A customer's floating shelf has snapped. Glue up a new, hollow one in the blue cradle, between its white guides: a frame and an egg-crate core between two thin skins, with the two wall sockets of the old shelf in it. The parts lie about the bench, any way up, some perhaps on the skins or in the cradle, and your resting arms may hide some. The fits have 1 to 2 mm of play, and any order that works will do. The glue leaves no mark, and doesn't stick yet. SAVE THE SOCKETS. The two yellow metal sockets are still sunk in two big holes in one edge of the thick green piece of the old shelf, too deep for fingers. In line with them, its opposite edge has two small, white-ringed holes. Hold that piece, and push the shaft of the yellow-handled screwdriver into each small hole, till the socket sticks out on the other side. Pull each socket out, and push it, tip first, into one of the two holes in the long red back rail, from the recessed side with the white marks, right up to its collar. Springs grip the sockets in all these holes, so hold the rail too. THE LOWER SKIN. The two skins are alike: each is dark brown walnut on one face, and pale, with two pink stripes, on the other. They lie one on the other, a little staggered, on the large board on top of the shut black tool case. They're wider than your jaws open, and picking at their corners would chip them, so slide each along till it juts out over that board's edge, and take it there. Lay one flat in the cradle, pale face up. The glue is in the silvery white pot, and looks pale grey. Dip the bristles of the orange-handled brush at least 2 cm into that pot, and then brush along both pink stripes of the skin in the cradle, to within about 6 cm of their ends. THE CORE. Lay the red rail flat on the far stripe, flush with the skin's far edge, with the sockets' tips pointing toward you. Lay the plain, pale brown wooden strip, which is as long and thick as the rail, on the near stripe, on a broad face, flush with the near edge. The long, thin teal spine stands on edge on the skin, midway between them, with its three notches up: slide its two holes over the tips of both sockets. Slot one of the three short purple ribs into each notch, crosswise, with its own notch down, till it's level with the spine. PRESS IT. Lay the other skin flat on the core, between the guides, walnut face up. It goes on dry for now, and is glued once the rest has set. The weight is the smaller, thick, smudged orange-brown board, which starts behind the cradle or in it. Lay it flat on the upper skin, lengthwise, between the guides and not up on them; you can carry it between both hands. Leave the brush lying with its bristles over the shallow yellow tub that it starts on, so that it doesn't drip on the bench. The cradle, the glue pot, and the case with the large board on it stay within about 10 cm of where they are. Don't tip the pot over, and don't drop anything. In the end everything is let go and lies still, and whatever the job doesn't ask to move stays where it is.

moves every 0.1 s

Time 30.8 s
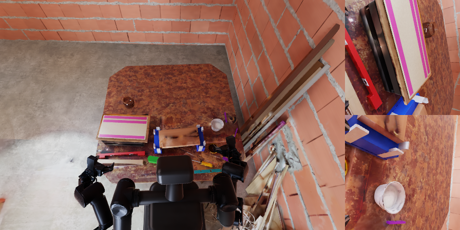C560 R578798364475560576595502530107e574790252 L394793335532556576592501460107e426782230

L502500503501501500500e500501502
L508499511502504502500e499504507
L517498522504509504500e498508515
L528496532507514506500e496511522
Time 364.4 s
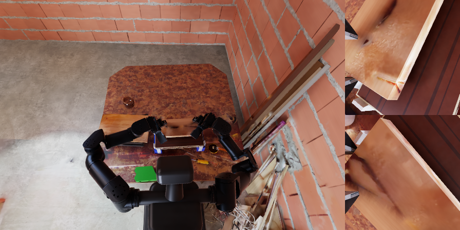C560 R543795399484590540422463551055e599768311 L479795395521588543415538465056e396736325

R489498487501498502500e508498493 L508495487
R489498486500497502500 L508496486
R488498484500497503500 L507495485
R488498483501497503500 L507496483
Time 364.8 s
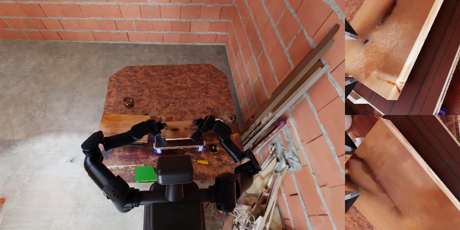C560 R542795394484590540422464550055e602768308 L479795390521588543415538465056e394736322

R488499482501498503500 L507496483
R489499482500498503500 L507496482
R489498487500498503500 L508496486
R490502489500498502500e506497495 L508500489
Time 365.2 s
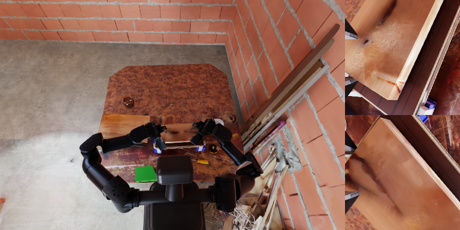C560 R542796389484590540422463551055e604769304 L478795385521588543414538465057e392737320

R489507489501498502500e506498493 L508505490
R489510488501497502500 L508508489
R489509490500497503500 L508505490
R490508493500498503500 L508504494
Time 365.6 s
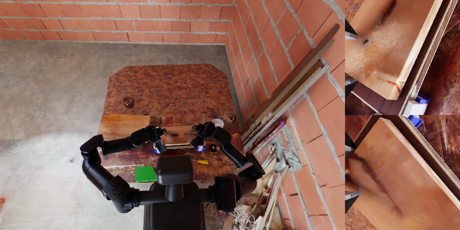C560 R542800386484590540422463550055e606768302 L478800382521588542414538465057e391739319

R490508496500498502500 L509505497
R493505496500498502500 L505502498
R496501497500498503500 L502499498
R499501497500498503500 L499499497
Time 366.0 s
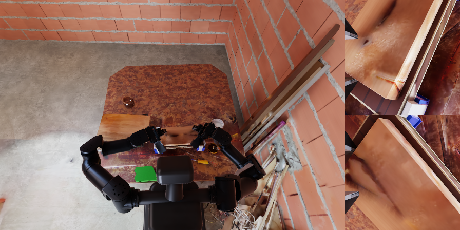C560 R542801386482590541422462549055e607768301 L478800382523587543415539466057e391739318

R501501497 L497499497
R504501498 L495500498
R507501498 L493500499
R507500500 L493500500
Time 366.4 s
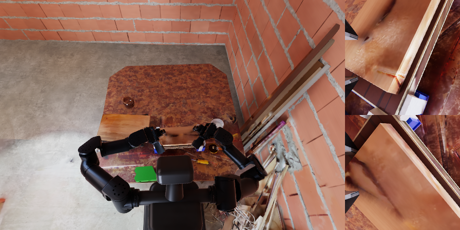C560 R543801385480589540422461548054e608767300 L477801381524587543414540467055e389739317

R504500500 L496499500
R502494500 L498493500
R502488500 L499487500
R502487501 L499487501
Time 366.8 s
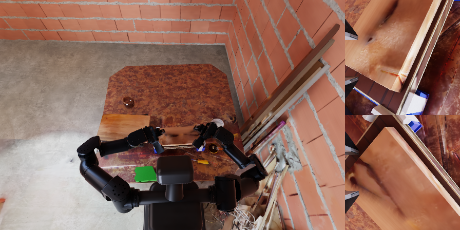C560 R544800385480590539422461549054e609767300 L476799381524587542414540467055e389738317

R501487501 L498487501
R501485500 L498485501
R501483501 L498483502
R502483502 L498483501
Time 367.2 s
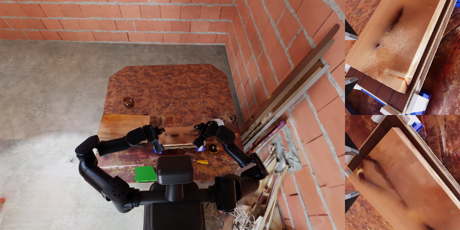C560 R544794385480590539422461549054e609765301 L476793381524587542414540467055e388736317

R502483501 L498483501
R501488501 L499488501
R501494501 L499494501
R501498500 L498498501
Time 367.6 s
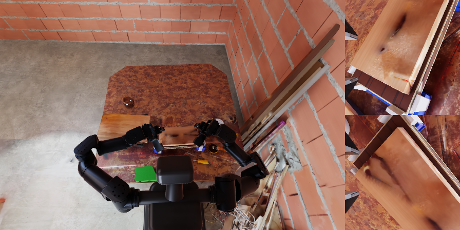C560 R544791385480590540422461548054e609765302 L476790381524587543414540467055e387734316

L498498501
L499498501
hold
hold
hold
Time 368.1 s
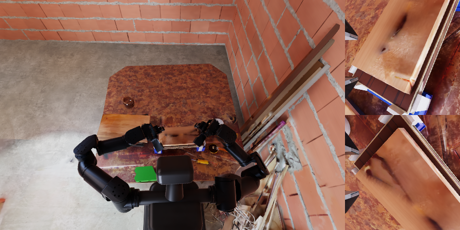C560 R544790385480589540422461548054e609764302 L476789381524587543415540467055e387734316

hold
hold
hold
hold
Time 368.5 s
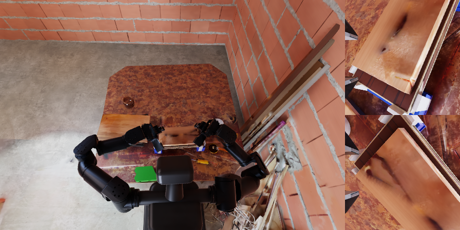C560 R544790385480589540422461549054e609764302 L476789381524587543415540467055e387734316

hold
hold
hold
hold
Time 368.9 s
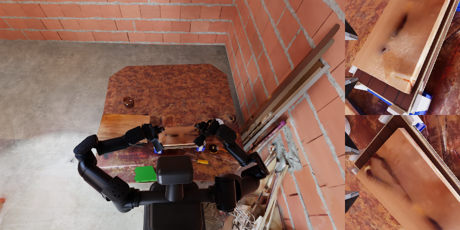C560 R544790385480589540422461549054e609764302 L476789381524587543415540467055e387734316

done
